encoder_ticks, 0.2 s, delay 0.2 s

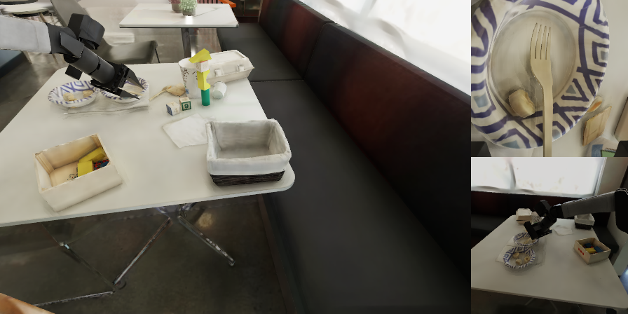R joints -1 155 135 -29 4 -81, 659 -65 53, 64 -8 -76, 75 -16 64, 34. Camera 102 -530 410, 70 18 -69, 28 -96 3
2038,3817,3579,1718,2092,1123,34

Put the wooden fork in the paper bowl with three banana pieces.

2037,3836,3592,1731,2093,1121,34
